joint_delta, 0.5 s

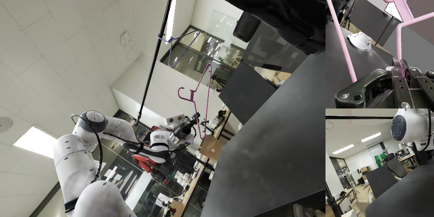R joints 13 26 14 -112 -68 78 -66, 534 -26 324, 2 -99 -16, -87 -10 49, 7. Camera -53 -562 327, 68 71 19, 48 -23 -85

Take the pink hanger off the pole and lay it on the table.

R458544488540609564636493
